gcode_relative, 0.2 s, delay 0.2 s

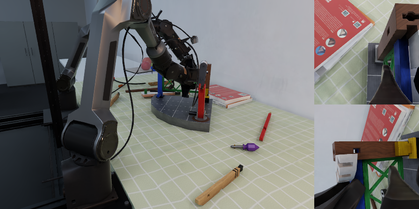R 462 -21 135, 84 37 -40, -32 -27 -91, 24. L 503 55 172, 47 -44 -77, -68 -73 0, 29. Camera -46 -676 337, 42 84 -34, 89 -45 0

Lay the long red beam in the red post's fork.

T1 G91 G1 X19.2 Y-17.8 Z-4.4 A-7.3 B-0.4 C2.8 S23.6
T2 G91 G1 X-6.6 Y4.7 Z16.0 A0.0 B0.1 C-0.1 S30.3
